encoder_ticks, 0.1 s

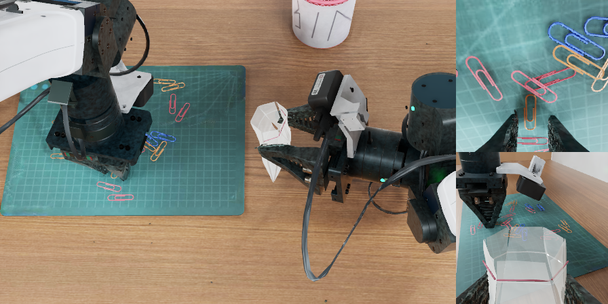R joints 13 123 40 63 -56 -15, 369 -15 73, 32 93 -18, 94 -33 -2, 48. L joints -11 117 77 -51 1 2, 356 179 16, -4 -2 -100, -21 -98 3, 23. Camera -22 7 715, 50 5 -87, 4 -100 -3
2200,3442,2508,2769,1411,1878,48,1921,3384,2928,1466,2065,2074,23

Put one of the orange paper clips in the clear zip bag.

2200,3443,2507,2764,1410,1877,43,1922,3408,2928,1474,2055,2074,22
